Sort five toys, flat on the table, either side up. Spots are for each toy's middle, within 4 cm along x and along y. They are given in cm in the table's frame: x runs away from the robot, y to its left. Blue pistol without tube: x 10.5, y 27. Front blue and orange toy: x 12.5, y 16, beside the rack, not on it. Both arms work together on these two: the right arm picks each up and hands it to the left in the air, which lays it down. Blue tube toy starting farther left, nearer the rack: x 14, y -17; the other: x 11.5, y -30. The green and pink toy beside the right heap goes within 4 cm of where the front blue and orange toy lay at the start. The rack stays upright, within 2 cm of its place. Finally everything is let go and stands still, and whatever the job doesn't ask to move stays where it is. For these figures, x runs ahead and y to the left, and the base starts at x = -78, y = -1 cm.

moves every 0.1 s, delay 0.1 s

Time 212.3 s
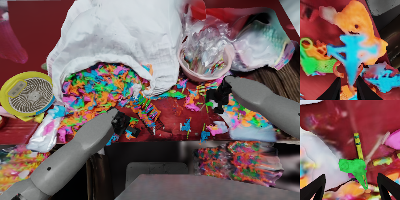C566 R595705337500600498402500521072e644608251 L465704297500600500452500412021e401631211 E500566

Re501495504 L497499504
Re502494503 L499498502
R501497502 L499498502
R503496504 L499498502
R502497502 L499498501
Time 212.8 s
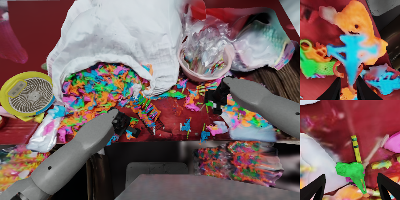C566 R594707337500600498402500520072e643608252 L465705298500600500452500412021e401631212 E500566

L499499501
hold
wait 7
R501504503500496500500 L500504500
R503508506500492500500 L501509500
R506513506500492499500 L502514499
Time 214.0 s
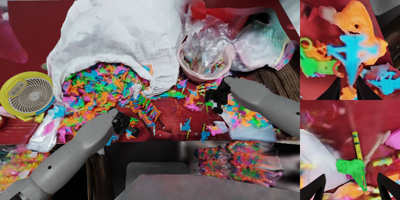C566 R595708338500600499402500518072e643608252 L464706298500600501452501412021e401631212 E500566

R502514506500493500500 L504515499
R500513503500496500500e496494513 L504514498
R499511501e498492513 L503512499
R500502506 L502509500
R501499507 L502507499
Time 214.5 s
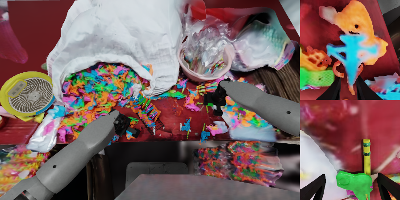C566 R595715337500600497400500508072e642607256 L464712298500600501453500412021e403633212 E500566

L503504500
R498501499e501493507 L502502500
Re501492507 L503501500
R500497502 L503499500
L503499499
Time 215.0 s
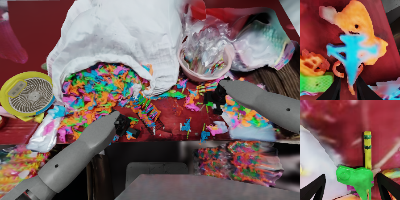C566 R595715340500600499400500509072e642605258 L464715298500600500453500412021e404633212 E500566

L502499499
L502499499
L502499499
L502499499
hold
hold
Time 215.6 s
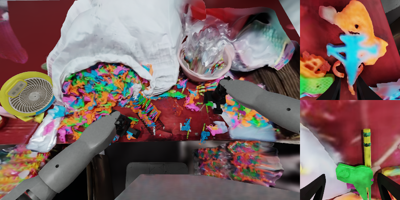C566 R596715340500600499400500510072e642605259 L465715298500600500453500412021e404633212 E500566

hold
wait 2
R500499500500500500460 L500498500500500500514
R500499500500500500460 L500498500500501500511
R500499500500500500460 L500499500500500500507
R500499500500500500460
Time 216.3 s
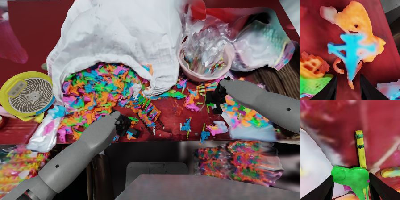C566 R595715340500600499400500510048e642605258 L465715298500600500452500412031e404633212 E500566

R500499500500500500460
R500499500500500500460
R500491500 L499488501
R501483500 L500478500
R490469499500498500490 L489460499
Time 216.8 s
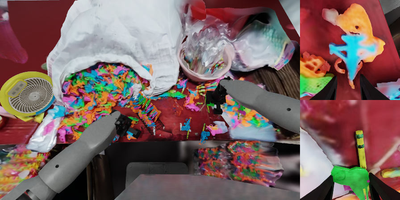C566 R595714339500600498400500510048e642605259 L466713298500600501452501412031e403632212 E500566

R481458500 L474448498
R458467498501495501490e501488512 L453451496
R444483495501492501490e490496517 L441462492
R435493492501491501490 L445474489
R431495491501491502490 L453479489e461458492
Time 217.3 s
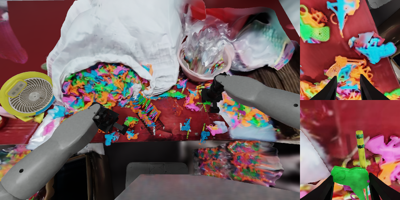C566 R582702337502600498400502503048e643601262 L449691299501600502453502412031e389621210 E500566

R435496489500492502490 L470485491e473468497
R439497489500492501490 L480490494
R446499491500493501490 L491495497
R450502492500494501490e475505518 L498498497
R466512495500496501490e479504515 L501499497
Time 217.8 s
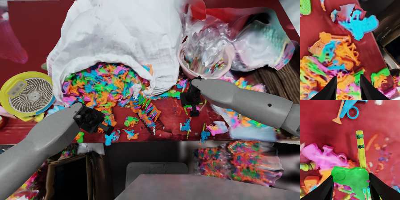C566 R553703332501600498401501490048e631608268 L436686297499600501453501412031e378610208 E500566

R480519501 L501499498
R493519505 L501499499
R499520500
R499515496
R499509498
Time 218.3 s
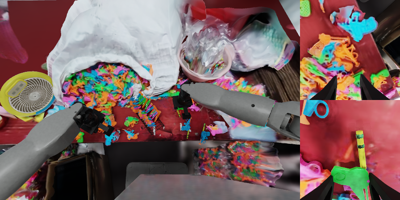C566 R547712332501600499401501487048e624611272 L437686296500600501452501412031e378610207 E500566

R496502499e498496504
R497499500e499495504
R498496503
R498497502
R498498501
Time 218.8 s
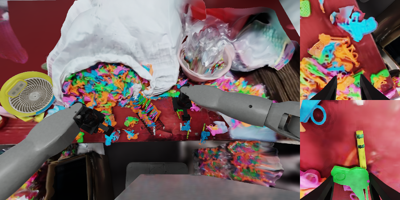C566 R547714331501600498401501487047e623611273 L437686296500600501452501412031e378610207 E500566

R498497501
R498497501
R499497501
R499498501
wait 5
R500498500500499500514
R500498500500499500513
R501490500500500500512
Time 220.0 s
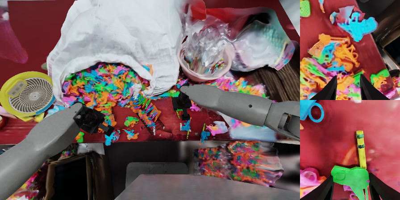C566 R546714331500600499401500487052e624611273 L437686296500600501452501412031e378610207 E500566

R501483499
R505466497
R512454497
R517455496
R520463496
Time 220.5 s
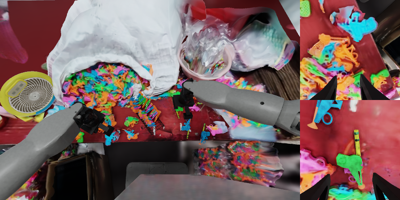C566 R547701329499600498401499487059e629606272 L437686296500600501452501412031e378610207 E500566

R516476494
R510485494
R505494496e506490502
R501497497e502493503
R500497501
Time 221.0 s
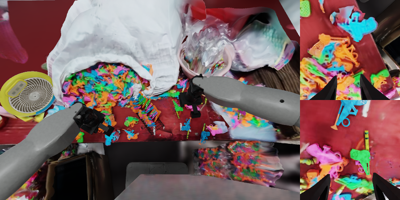C566 R553692327500600498401500487059e636600271 L437686296500600501452501412031e378610207 E500566

R499497501
hold
hold
hold
hold
